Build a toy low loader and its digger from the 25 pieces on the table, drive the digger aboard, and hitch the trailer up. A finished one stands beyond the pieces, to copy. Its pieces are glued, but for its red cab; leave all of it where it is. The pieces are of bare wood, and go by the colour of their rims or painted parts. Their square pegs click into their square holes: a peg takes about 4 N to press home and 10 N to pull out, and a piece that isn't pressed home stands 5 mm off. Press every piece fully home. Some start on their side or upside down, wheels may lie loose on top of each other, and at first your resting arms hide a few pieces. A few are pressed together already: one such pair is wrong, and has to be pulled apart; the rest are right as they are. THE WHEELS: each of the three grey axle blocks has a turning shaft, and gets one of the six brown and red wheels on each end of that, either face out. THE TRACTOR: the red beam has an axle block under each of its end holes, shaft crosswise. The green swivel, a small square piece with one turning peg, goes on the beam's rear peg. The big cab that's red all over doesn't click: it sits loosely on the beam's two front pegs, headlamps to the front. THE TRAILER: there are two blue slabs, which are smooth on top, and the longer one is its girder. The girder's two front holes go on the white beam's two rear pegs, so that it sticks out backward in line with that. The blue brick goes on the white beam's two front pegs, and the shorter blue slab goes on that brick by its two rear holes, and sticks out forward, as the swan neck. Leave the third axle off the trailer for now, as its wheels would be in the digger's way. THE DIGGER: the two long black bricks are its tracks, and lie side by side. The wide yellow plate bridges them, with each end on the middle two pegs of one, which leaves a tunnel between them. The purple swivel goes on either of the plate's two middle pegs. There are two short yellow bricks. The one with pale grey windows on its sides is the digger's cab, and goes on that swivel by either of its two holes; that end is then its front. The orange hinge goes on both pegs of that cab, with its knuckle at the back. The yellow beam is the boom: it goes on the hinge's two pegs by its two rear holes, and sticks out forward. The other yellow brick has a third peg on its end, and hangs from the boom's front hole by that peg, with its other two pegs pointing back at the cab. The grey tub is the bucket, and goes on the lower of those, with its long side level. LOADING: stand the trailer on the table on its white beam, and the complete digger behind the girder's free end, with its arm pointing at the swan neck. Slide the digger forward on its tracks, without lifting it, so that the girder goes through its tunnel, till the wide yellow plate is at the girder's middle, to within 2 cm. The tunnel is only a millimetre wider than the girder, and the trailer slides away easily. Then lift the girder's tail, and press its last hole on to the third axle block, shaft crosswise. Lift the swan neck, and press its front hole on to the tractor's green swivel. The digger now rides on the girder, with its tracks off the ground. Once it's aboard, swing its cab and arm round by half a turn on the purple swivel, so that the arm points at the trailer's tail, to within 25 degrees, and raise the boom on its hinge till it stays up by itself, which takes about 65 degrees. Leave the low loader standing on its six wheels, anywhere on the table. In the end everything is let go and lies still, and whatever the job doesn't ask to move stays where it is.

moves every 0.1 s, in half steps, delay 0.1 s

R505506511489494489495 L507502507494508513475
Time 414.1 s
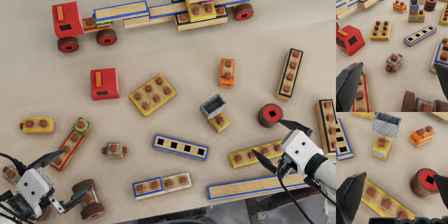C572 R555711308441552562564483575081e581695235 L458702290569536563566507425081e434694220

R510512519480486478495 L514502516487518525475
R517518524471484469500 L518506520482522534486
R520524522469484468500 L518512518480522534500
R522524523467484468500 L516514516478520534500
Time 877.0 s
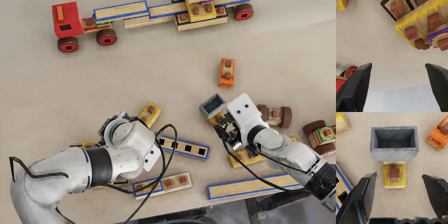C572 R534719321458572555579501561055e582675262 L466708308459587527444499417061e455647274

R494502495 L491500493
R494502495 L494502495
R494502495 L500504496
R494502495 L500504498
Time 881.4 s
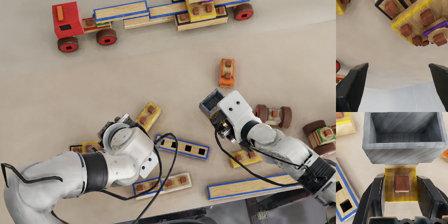C572 R529718322451571551571498571031e580677264 L469706307461586533432497427069e455644272

R487470492519456496490 L537482496501544512500
R489472493517456496490 L537482496499546512500
R493472495517458496490 L537482496499546512500
R495472493519458496490 L537482496499546510500
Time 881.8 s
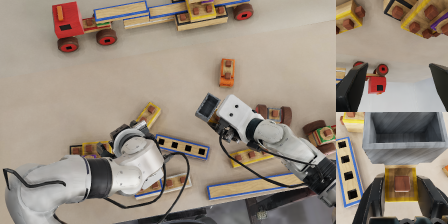C572 R527714320439567541549492587031e581675264 L475703307466583544415492448070e457641271

R493472493519458496490 L539482494501544510500
R493472493519458496490 L539482494501544510500
R493472493517458496490 L541480497501544510500
R493474491517456496490 L541480497499546510500
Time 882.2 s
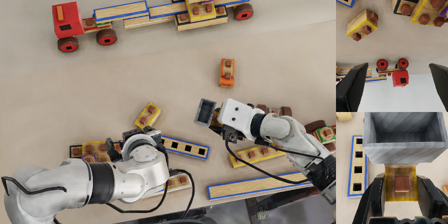C572 R525710318430565530525483595031e581674264 L482699307473581552405486473070e458637269

R493474491517456496490 L541480497499546510500
R493474491517456496490 L541480497501546510500
R493474491517458496490 L538480498501544510500
R493474489517458496490 L539480496501544510500
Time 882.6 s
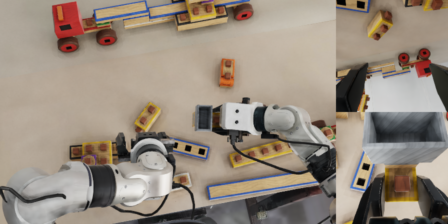C572 R523706316425565516499475597031e579674267 L489696306484580558402480500070e458635267

R493476489517458496490 L539480496501544510500
R493476489516456498490 L538478498501544510500
R493476491516458498490 L538478498501544510500
R495474491516458498490 L538478498501544510500
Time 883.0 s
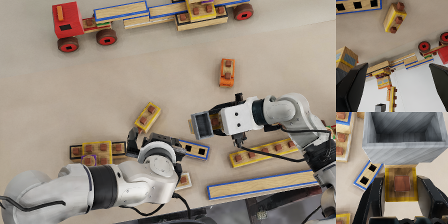C572 R522703313424565500473468591031e576675270 L496693305496579561407474527070e459633266

R498480496512474497490 L538480498501544510500
R502486500508488499490 L540480499501544510500
R502492502 L541478497501544510500
R502490504 L539478496501544510500
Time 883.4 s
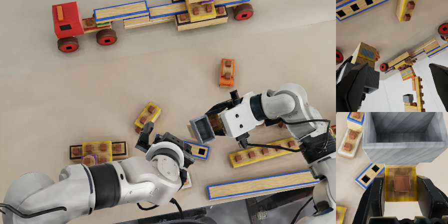C572 R521702312425566494462465586031e574675272 L503690304507579561420468551070e460631265

R499490506 L538478498501544510500e506502505
R499490506 L538478498501542510500e507504507
R499490506 L526484501502526504500
R498490504 L522484500502524504500
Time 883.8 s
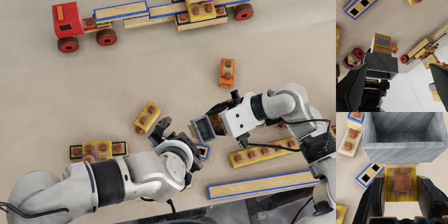C572 R522702312425566494462465586031e574675272 L509686304517580558437463569070e462631265

R498490504 L524486499500524504500
R498490504 L524484501500526504500
R498490504 L516488502500516502500
R498490504 L514488504502514502500
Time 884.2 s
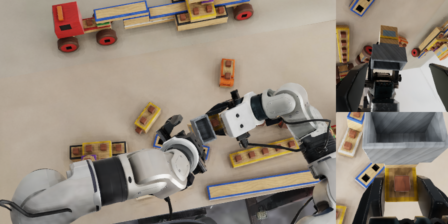C572 R522702312425566494462465586031e574675272 L513685303523580555449462577070e463631265

R498490504e500486502 L514490502500514502500
R500492504e500486502 L518488500500516502500
L518488500500516502500
L518488502502516502500
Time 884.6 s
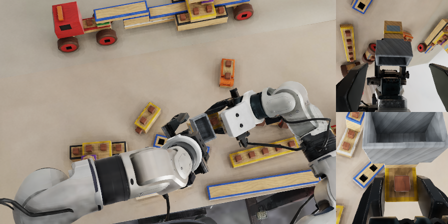C572 R521701312425566494461463585031e574674273 L515684303526581552458461582070e463631265

L512490503502510500500
R502496502 L506494503
R500496502 L504496502
L502498502
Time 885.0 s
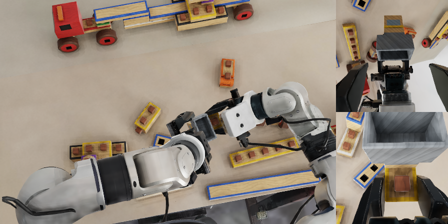C572 R521701312425566495462463585031e574673273 L516683303528581552462460583070e464631266

hold
L502498502
L504496502
L504496500
L502496502
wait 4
L505510507496500498500
L507522511
L509522513496502498500
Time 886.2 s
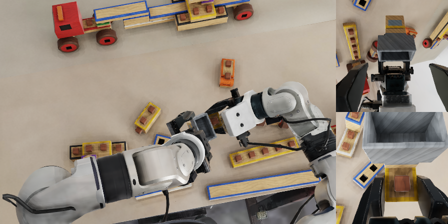C572 R521701312425566495462463585031e574673273 L517685303528582550462462584070e464632267

L509518511
L505516513
L505514509
L505512511
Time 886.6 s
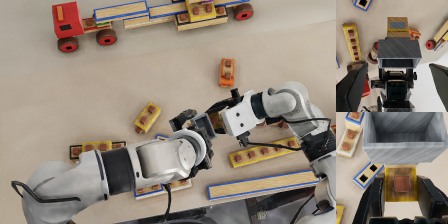C572 R521701312425566495462463585031e574673273 L518688305530582549462463585070e465634269

L505514509
L505512511
L503510508
L503506508
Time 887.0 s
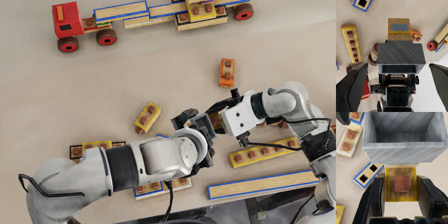C572 R521701312425566495462463585031e574673273 L519690306530582549462464585070e466635270

L502504504
hold
L500502502500500500460
L500502502500500500460
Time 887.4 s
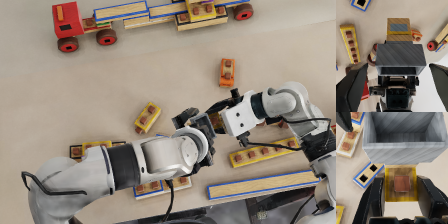C572 R521701312425566495462463585031e574673273 L519690307530582549462464585056e466636271

L500500502500500500460
L500500500500500500460
L500502500502500500460
L500502500502500500460
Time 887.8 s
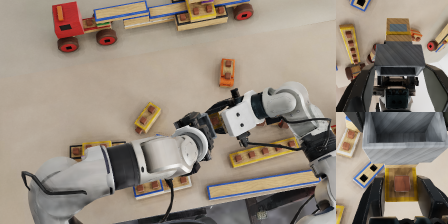C572 R521701312425566495462463585031e574673273 L519690307530582549462464585051e466636271

hold
hold
hold
hold
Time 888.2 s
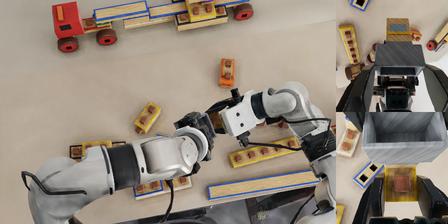C572 R521701312425566495463463585031e574673273 L519690307530582549462463585051e466636271

R502504498498500498490 L504496500
R504510498 L508492501500500496490
R506514499496502496490 L510488503503500494490
R508518499497502494490 L514484504503502492490
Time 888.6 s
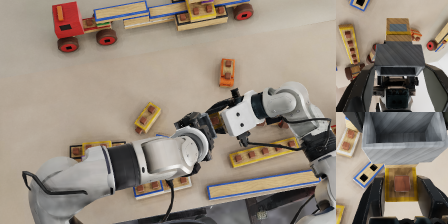C572 R522701313425566495462463585031e574673273 L519690307530582549462463585051e466636271

R508522499495502493490 L516482504505502493490
R510524501495502491490 L518478504505502493490
R510526501495502491490 L518474504505502491490
R510528499495504491490 L520472502507502491490
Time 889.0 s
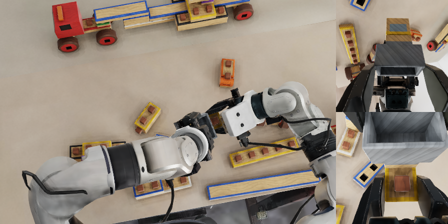C572 R522701313425566495462463585031e574673273 L519690307530582549462463585051e466636271

R510532499493504491490 L522470500507502491490
R510536499493504489490 L522468500507502491490
R510538499493504489490 L522464499505504491490
R510538501493504491490 L522460499505504491490
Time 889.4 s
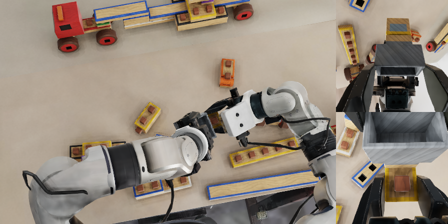C572 R521701313425566496462462584031e574674273 L519690307529582549461463585051e466636271

R506534503493502493490 L521462496505504493490
R494510503500498504490 L497490494
R496506504 L493496491498498504490
R496504504502498504490 L493496491497498506490
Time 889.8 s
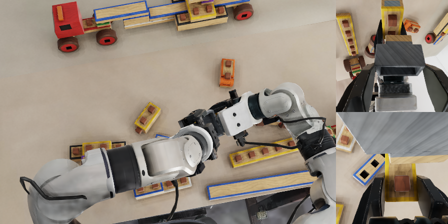C572 R522705314427568495462466586031e573675274 L521685307533580551461463584051e467634269

R498504502 L495498493
R500504502 L496500496
R502506498 L498498500
R502506498
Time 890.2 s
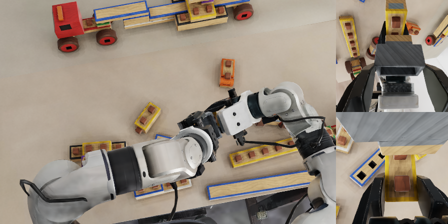C572 R521705314426567495462464585031e572676274 L521685306531581550461463584051e467633269

R500506498
R500506498
R500506498
R500506498
R500506498
R500506498
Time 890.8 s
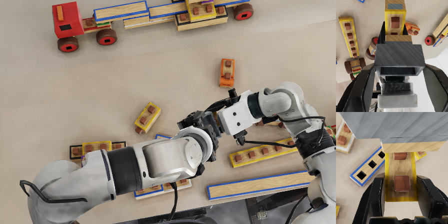C572 R521705314426567495462464585031e572676274 L521685306531581550461462584051e467633269

R500506498
R502504498
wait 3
L472494495496496498490
L443488491494492495490
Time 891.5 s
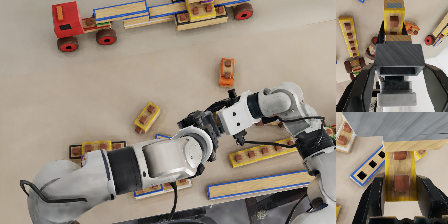C572 R521706314426567495462465586031e572676274 L520685306531581550460463584051e465633268

L443490488494492495490
L457500509489486493490
L462504532485478488490
L453502555481470486490
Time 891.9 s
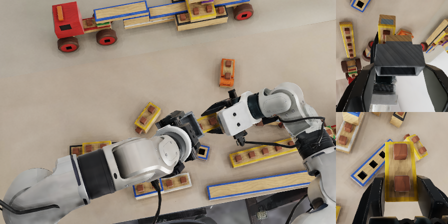C572 R521706314426567495462465586031e572676274 L510683307531582548450471582051e458634267

L449500563483468486490
L449506563483466486490
L447512562484464484490
L453530557485468486490
